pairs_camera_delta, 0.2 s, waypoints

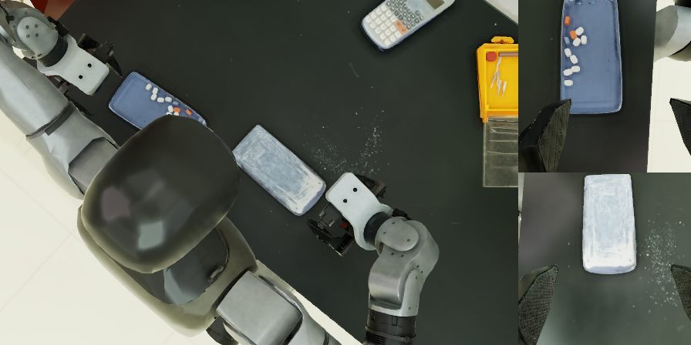R 104 42 958, -52 -33 79, 68 -72 14, 81. L -242 -122 997, 44 42 79, -57 81 -12, 72. Camera 1053, 0 -17 -99

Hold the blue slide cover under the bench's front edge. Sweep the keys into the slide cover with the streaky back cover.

R: position x=+0 y=+0 z=+0 rotation rx=+0.1 ry=+0.0 rz=+0.0 grip=+1 | L: position x=-15 y=-6 z=-12 rotation rx=-0.7 ry=-1.4 rz=-0.8 grip=+10
